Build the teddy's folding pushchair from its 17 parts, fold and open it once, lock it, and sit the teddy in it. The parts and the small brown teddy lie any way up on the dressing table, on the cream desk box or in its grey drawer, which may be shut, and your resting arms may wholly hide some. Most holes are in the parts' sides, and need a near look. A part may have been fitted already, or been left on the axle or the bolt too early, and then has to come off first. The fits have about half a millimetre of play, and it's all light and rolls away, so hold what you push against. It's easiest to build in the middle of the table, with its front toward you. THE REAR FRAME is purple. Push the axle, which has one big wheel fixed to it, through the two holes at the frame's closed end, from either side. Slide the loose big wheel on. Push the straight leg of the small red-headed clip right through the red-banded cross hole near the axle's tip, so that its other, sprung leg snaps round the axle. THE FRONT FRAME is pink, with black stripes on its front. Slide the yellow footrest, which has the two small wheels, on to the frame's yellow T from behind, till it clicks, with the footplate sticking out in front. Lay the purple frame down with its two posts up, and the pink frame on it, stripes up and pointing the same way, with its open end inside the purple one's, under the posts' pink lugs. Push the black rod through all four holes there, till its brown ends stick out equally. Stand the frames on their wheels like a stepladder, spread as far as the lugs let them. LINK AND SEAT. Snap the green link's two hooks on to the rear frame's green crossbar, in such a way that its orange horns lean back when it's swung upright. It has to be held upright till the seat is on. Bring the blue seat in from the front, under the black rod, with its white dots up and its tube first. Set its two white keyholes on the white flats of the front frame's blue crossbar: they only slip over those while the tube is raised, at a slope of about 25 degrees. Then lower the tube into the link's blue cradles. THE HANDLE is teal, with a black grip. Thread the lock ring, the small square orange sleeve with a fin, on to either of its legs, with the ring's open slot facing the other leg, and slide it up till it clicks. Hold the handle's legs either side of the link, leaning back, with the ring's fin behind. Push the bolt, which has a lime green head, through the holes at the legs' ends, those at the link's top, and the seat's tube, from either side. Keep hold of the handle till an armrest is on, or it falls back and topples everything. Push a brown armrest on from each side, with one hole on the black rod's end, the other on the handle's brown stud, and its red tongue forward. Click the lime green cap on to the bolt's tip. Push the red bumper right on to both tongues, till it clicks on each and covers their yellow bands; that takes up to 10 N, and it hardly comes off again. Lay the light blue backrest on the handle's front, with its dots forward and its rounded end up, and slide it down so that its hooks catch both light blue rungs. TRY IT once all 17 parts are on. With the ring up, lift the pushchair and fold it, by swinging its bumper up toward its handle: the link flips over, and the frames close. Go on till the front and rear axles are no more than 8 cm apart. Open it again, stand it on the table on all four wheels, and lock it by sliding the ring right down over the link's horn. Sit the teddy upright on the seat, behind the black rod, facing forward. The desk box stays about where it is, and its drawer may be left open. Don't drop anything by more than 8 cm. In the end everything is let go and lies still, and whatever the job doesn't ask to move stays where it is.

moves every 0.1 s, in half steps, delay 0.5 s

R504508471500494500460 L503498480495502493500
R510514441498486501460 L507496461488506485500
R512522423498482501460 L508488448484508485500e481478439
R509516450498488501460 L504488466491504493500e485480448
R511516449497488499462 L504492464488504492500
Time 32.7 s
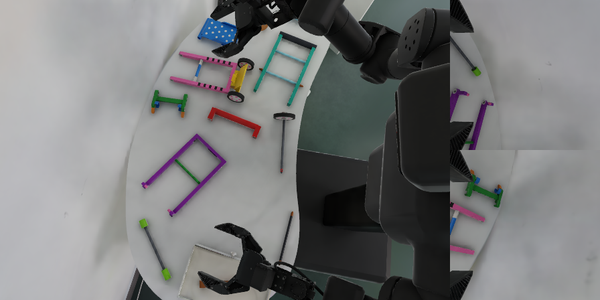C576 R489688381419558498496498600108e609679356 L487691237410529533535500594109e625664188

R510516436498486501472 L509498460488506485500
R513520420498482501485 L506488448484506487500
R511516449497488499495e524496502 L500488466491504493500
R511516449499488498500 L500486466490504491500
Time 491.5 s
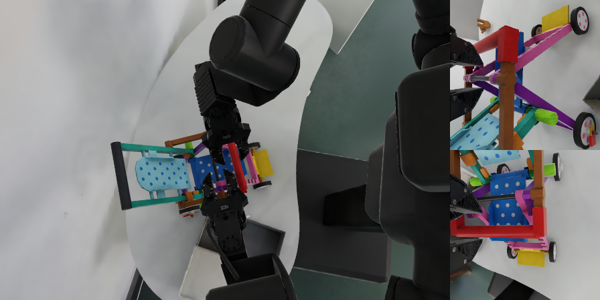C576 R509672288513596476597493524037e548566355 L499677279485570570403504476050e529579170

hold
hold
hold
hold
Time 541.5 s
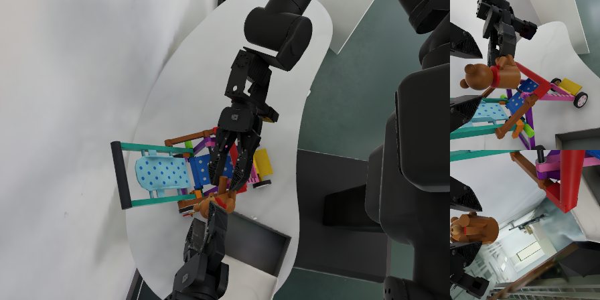C576 R504651267475519405580448469042e569617393 L496643256503566575442563447052e548573160

L500506506
L500504504500500500460
L499502503500500500460
L501500502500500500460
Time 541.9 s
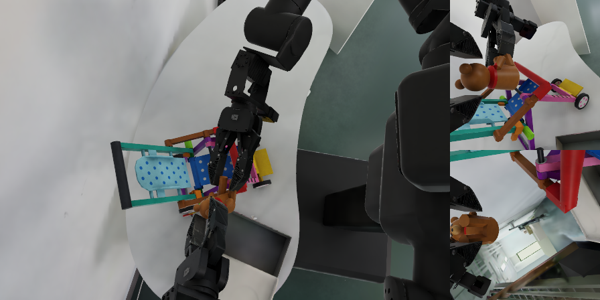C576 R504651267475519405580448469042e569617393 L496645258503566575442563448052e547573160

L501500502500500500462
L501500502500500500462
L501500502500500500462
hold
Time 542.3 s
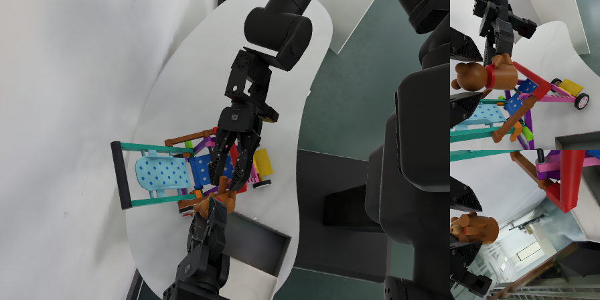C576 R504651267475519405580448469042e569617393 L496646259503566575442563447042e546573161

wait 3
R499500498500500500517
R499500498500500500517
R502500499500500500515
R500500500500500500507
hold
hold
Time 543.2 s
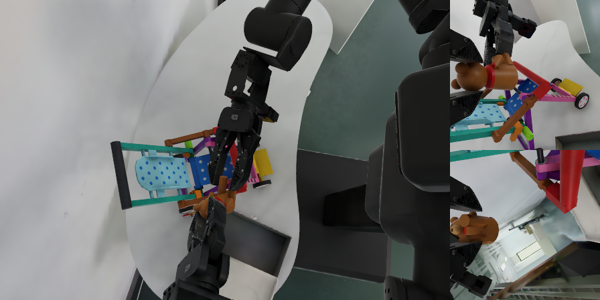C576 R504651267475519405580448469042e569617393 L496646259503566575442562447040e546573161

hold
hold
hold
hold
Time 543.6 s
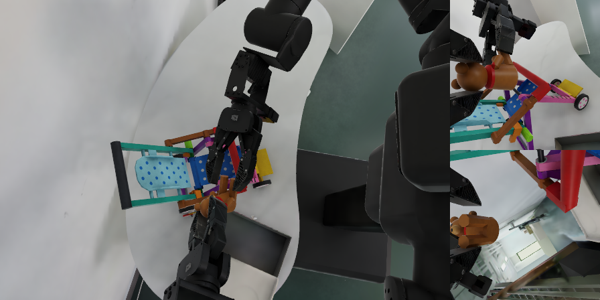C576 R504651266475518405580448469057e569617393 L496646259503566575443563447040e546573161

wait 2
R505496519
R510494537
R515490556
R518486566
R516486565
R511498551492510490500 L493504511500512511490
R509510540482518481500 L488508519500524522490
R512522538477520474500 L486512526498530524490
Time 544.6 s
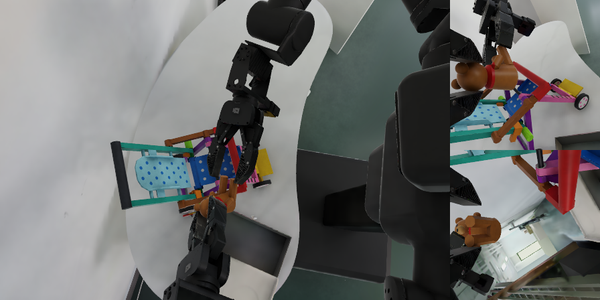C576 R505650271476518405580448470058e573616395 L496646259503566575443563447040e546573161

R515524539477520474500 L487512528498530524490
R512522538477522474500 L487512528497530525490
R514522537477522474500 L488512526497530525490
R514522537477520474500 L486512526498530524490
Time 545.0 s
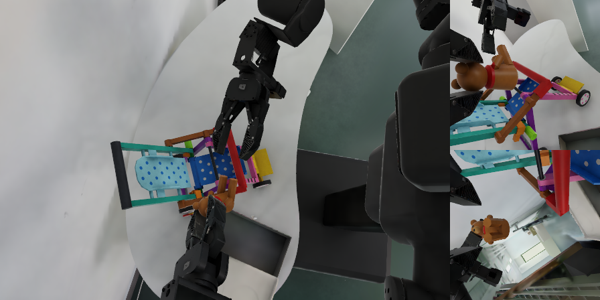C576 R507648283472515405576444468058e584614399 L495646260504566575436559451040e545573162

R514524537477520474500 L486512526498530524490
R512522538477522474500 L486512526498530524490
R514522537476522475500 L489512528498530522490
R514522537476522475500 L489512528498528522490
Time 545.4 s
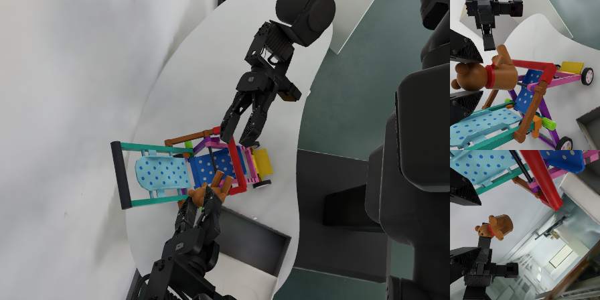C576 R508652291459506409560427468058e594616401 L492648265507569572417544466040e539571167

R514524537477520472500 L486512526498528524490
R514522537477520474500 L486512526498530524490
R512520538478522476500 L486514526498530524490
R514522537477522474500 L486512526498530524490
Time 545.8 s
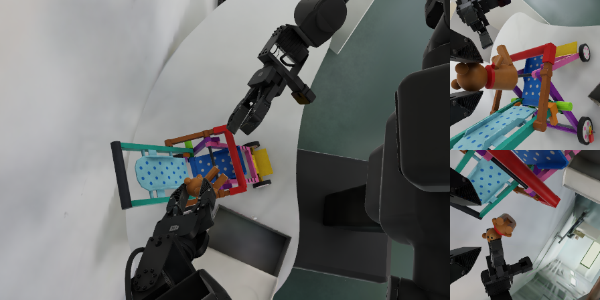C576 R510655299446500416542413473058e603617402 L489651270510572569405527486040e535570171

R514520537476520475500 L488512526498530524490
R512520538476520475500 L486512526497530525490
R512522538477522474500 L488512526497530525490
R512520538477522474500 L487512528498530524490
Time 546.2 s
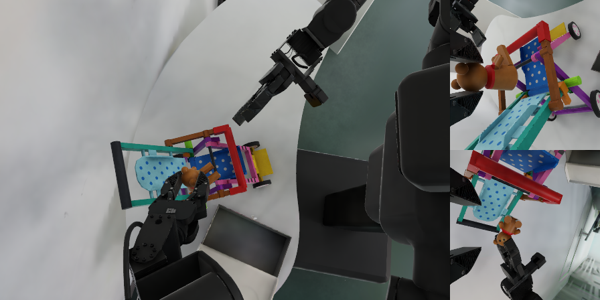C576 R512659307434497425523404484058e610616402 L486653275511575565401510506040e531570176

R512520536476520477500 L486512526498530524490
R512520536476520477500 L493508515499516513490
R513520536477522474500 L500504506
R514518537477522474500
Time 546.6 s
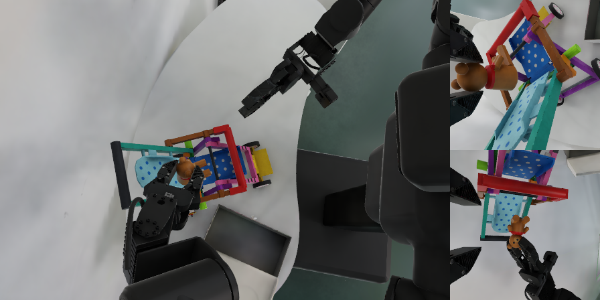C576 R513663315423498437505400498058e616614401 L483655280511578561404491528040e527570182

R512518538476520477500e516478496
R512518538476520477500e512478498
R513520536478520476500
R512518536478522476500
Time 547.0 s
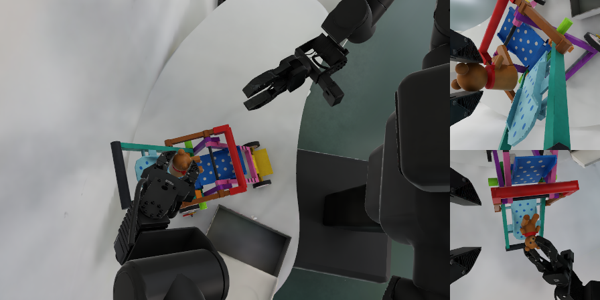C576 R515667323414502449489402515058e620612400 L480656284510580559412480543040e524571186

R510516537476522477500
R513516536476520477500
R512516536478520476500
R510516537478522476500
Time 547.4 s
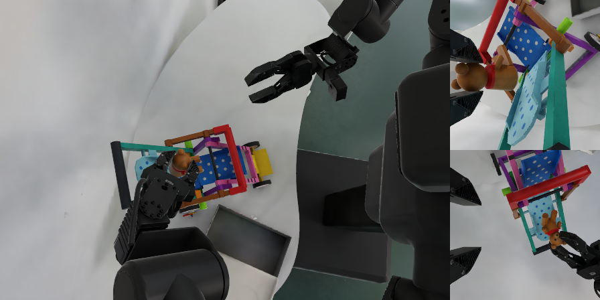C576 R517671332408511462476409533058e624609399 L480657284510580559412480543040e524571186

R510514537477520479500
R510514537477520479500
R509514540479522478500
R507512536479520478500
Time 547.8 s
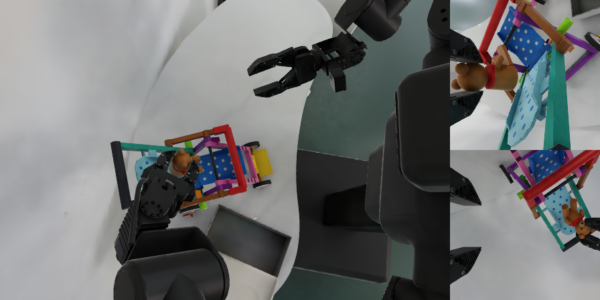C576 R519675341406523476467423554058e630605398 L481657284510580559412480542040e524571186

R507512536479520478500
R506510538479522478500
R508510538479522478500
R508510538478520481500e510480492
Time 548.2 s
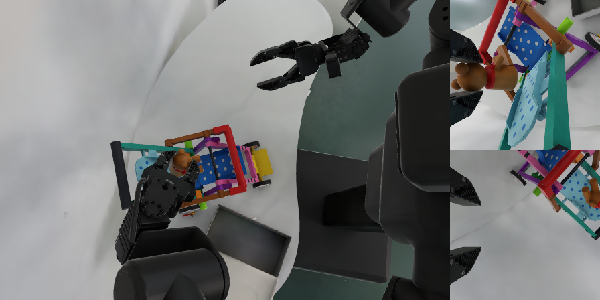C576 R521679348407534484465437569058e634602396 L481657284510580559412480542040e524571186

R506510538478520481500e504480494
R508516538481518479500
R506512532485516482500
R504506526489514487500
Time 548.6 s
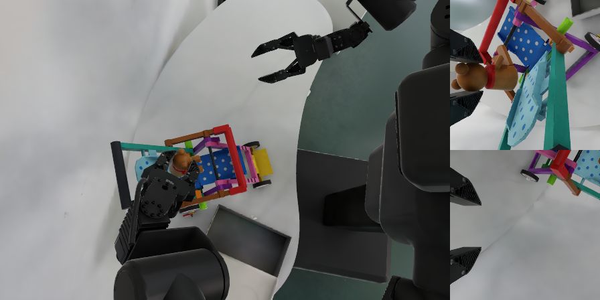C576 R523683356413549492467456583058e638598393 L481657284510580559412480542040e524571186

R499500515495506493500
R500502513496506495500
R503504514493508494500
R502504516493508492500
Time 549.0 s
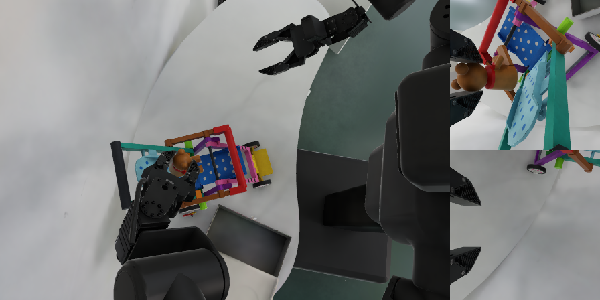C576 R525686362420560495474474593058e640595392 L481657284510580559412480542040e524571186

R502504516493506492500
R502504516493506492500
R501504515493508494500
R499500509
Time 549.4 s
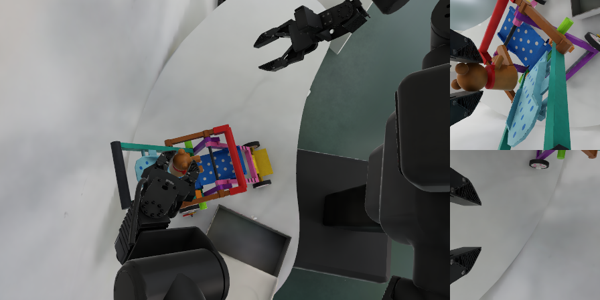C576 R526687365424565496479481596058e640595391 L481657284510580559412480542040e524571186

hold
hold
hold
L507526502
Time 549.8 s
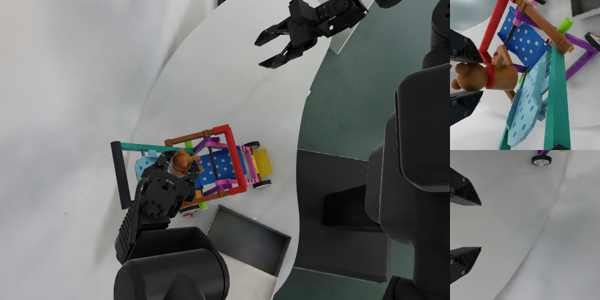C576 R526689368428569496482488598058e640595391 L481657284510580559412480542040e524571186

L512552504503500501490
L520568503501500497490
L522566502502500495490
L515538501
L515534501501500491490
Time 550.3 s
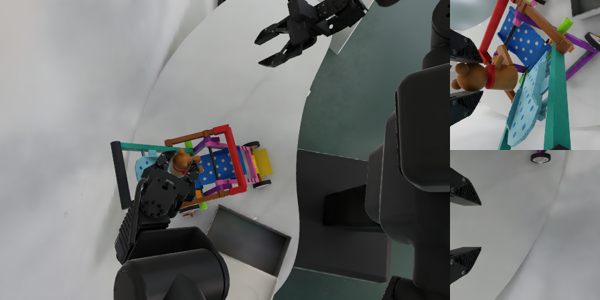C576 R526688369428569496484488598058e640595391 L481657284510580559412480542040e523571186

L514532503504500488490
L514534503503500486490
L509528501504498483490
L504524500504498481490
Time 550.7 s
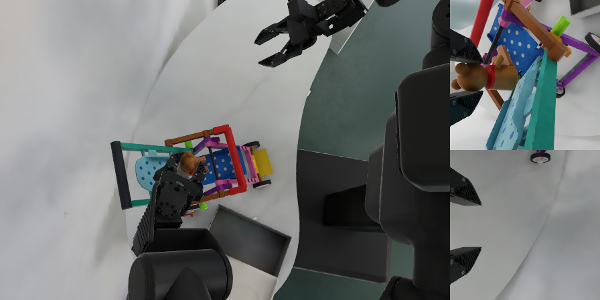C576 R526688369428569496484488598058e640595391 L484668285510579560411480542040e520575186

L504520499504500483490
L503516501503500486490
L501510502503500490490
L501510502502500493490
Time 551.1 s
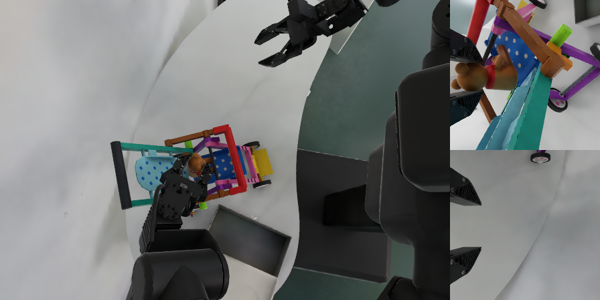C576 R526688369428569496484488598058e640595391 L487675286517576562410487542040e518580187

L503510501502500493490
L504514500503500492490
L501510502502500495490
L500504500
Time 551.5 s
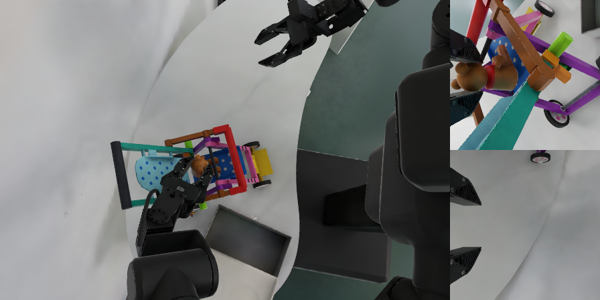C576 R526688369428569496484488598058e640595391 L489678286526573564409496541040e515585188

hold
hold
hold
L497500499500500500514
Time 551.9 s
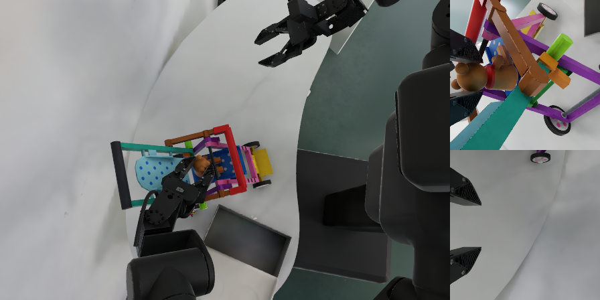C576 R526688369428569496484488598058e640595391 L489681286529570565409500541040e514587188

L497500499500500500508
L497500499500500500506
hold
hold
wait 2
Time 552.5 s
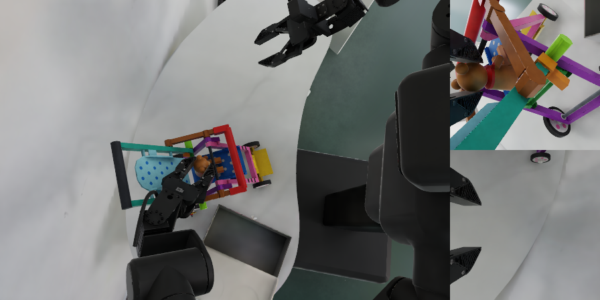C576 R526688369428569496484488598058e640595391 L489681287530570565409500541043e514588189

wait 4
L500482500
L500462500
L499438503
L499424503
L498408501
L498400501
L497436503
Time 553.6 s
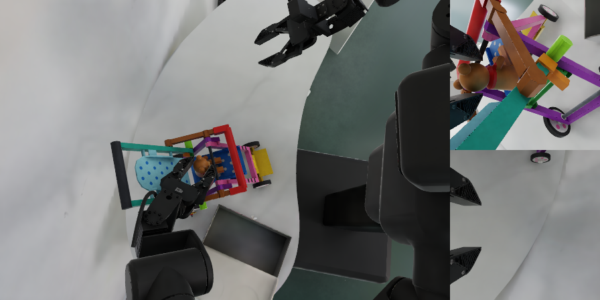C576 R526688369428569496484488598058e640595391 L489679286530570565409501541046e514587188

L499476503
hold
hold
hold
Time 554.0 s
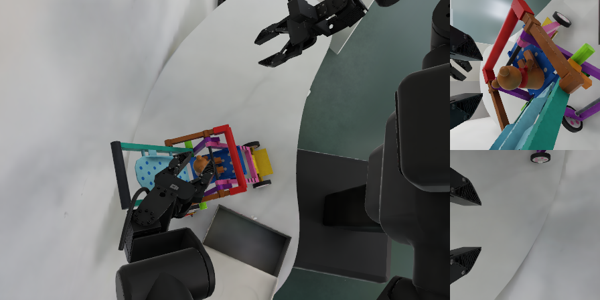C576 R526688369428569496484488598058e640595391 L489661286531570565409501541046e518580186

hold
hold
hold
hold
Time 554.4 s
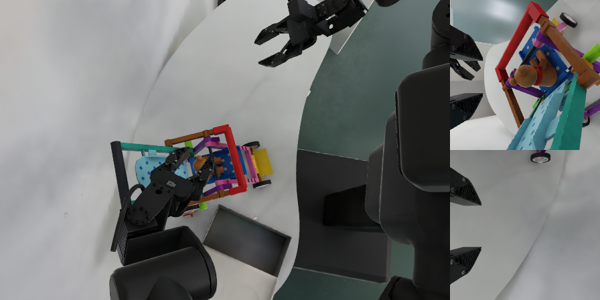C576 R526688369428569496484488598058e640595391 L489658287530570565409500542046e520577186

hold
hold
hold
hold
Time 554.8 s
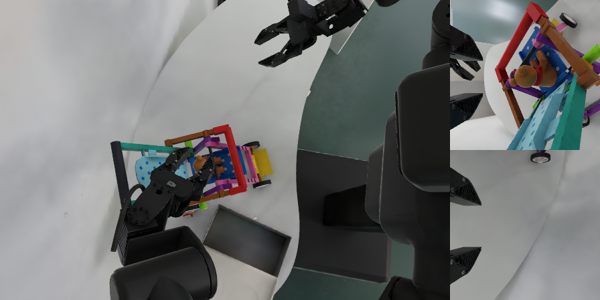C576 R526688369428569496484488598058e640595391 L489658287530570565409500542046e520577186

hold
hold
hold
hold
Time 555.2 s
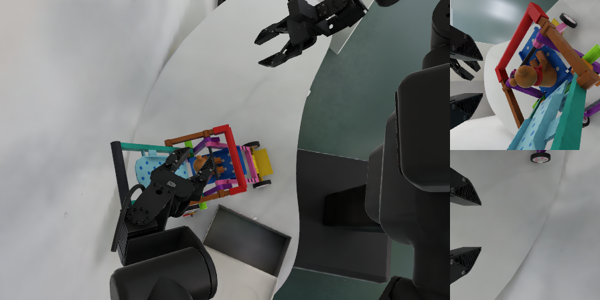C576 R526688369428569496484488598058e640595391 L489658287530570565409500542046e520577186

done
